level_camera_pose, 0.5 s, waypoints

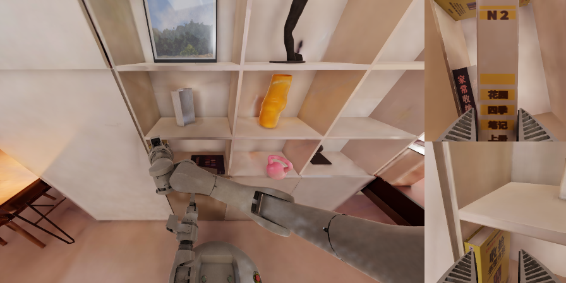R -289 407 512, -42 33 84, 89 0 45, 54. L -109 614 388, 0 0 100, 21 -98 0, 51. Base. Camera 717, 0 59 81, 100 0 0
R428602378458533584589500545054 L473654347500500600521402500051 B500500500

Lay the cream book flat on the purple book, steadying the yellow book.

R458609370469535588594500533055 L489660374501501600501400501010
